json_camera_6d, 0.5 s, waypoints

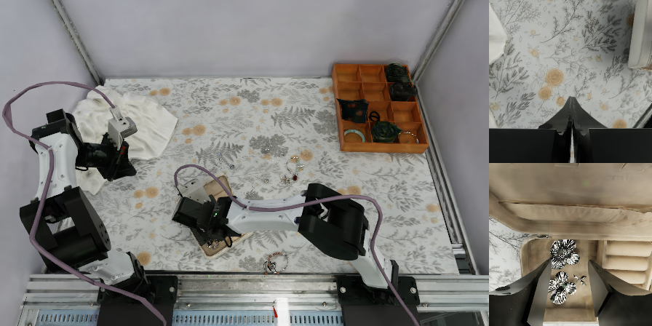R -99 184 990, -27 7 96, 81 -52 26, 43. L -295 18 931, 64 5 77, 63 55 -56, 0. Camera 971, -2 -51 -86
{"right": {"position": [-0.099, 0.184, 0.990], "rotation": [-0.519, -0.851, -0.084, 0.812, -0.521, 0.261], "gripper": 0.043}, "left": {"position": [-0.295, 0.018, 0.931], "rotation": [0.450, -0.835, -0.315, 0.625, 0.547, -0.556], "gripper": 0.000}}

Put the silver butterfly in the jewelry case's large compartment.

{"right": {"position": [-0.111, 0.182, 0.998], "rotation": [-0.517, -0.849, -0.109, 0.798, -0.524, 0.296], "gripper": 0.043}, "left": {"position": [-0.295, 0.018, 0.931], "rotation": [0.451, -0.834, -0.317, 0.624, 0.549, -0.556], "gripper": 0.000}}
